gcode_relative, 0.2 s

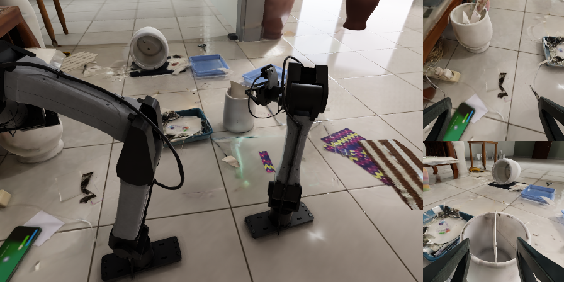R 454 -302 198, 87 47 -16, 48 -87 4, 54. L 190 377 356, 76 9 -65, 11 -99 -2, 98. Camera -404 137 684, 75 -24 -61, -30 -95 0

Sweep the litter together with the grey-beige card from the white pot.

T1 G91 G1 X6.4 Y2.4 Z-3.7 A0.3 B-0.1 C0.2 S53.7
